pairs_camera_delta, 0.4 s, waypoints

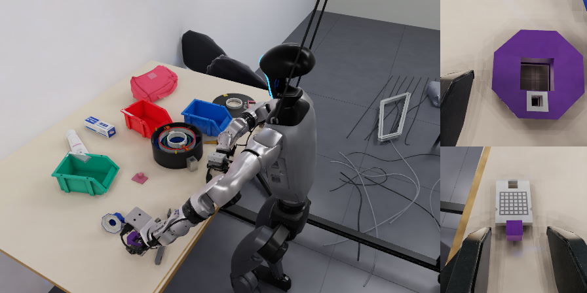R -21 137 1188, -25 94 -24, -96 -20 22, 33. L -233 265 1022, -61 30 73, 52 -55 66, 73. Camera 881, 0 -77 -64

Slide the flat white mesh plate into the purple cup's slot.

R: position x=+2 y=+9 z=+2 rotation rx=+0.1 ry=+0.1 rz=-0.5 grip=-33 | L: position x=-4 y=+2 z=+7 rotation rx=-0.3 ry=+0.3 rz=+0.6 grip=-41
